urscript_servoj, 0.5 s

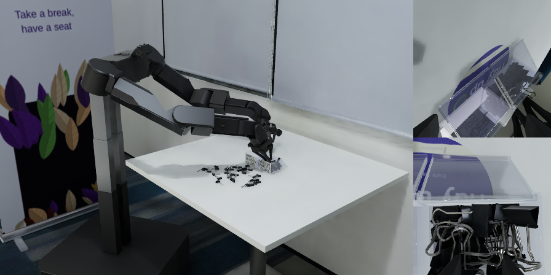R joints -63 -10 53 -25 -29 27 49, 634 85 61, 34 32 -88, 84 -53 13, 28. L joints 45 -29 -29 49 113 35 -58, 598 263 58, 40 -72 -56, 62 -24 75, 60. Camera 987 -1670 802, -32 88 -34, 94 34 0
servoj([-1.1059, -0.1679, 0.9245, -0.4279, -0.5146, 0.4667, 0.8545]) # right
rq_move(185) # right
servoj([0.7859, -0.5123, -0.4984, 0.8627, 1.9735, 0.6146, -1.0136]) # left
rq_move(101) # left

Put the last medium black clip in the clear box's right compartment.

servoj([-1.1021, -0.1164, 0.9260, -0.5669, -0.5307, 0.4571, 0.9557]) # right
rq_move(183) # right
